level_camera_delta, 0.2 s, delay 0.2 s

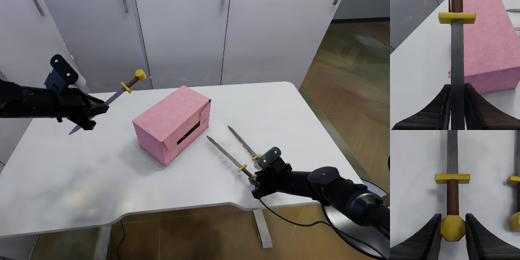R 184 559 290, -38 79 49, 79 0 61, 22. L -237 341 373, 42 65 63, 69 22 -69, 12. Camera 607, 0 76 65, 100 0 0

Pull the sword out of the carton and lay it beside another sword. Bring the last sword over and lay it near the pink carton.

R506525503500510500478 L581529422519550501488
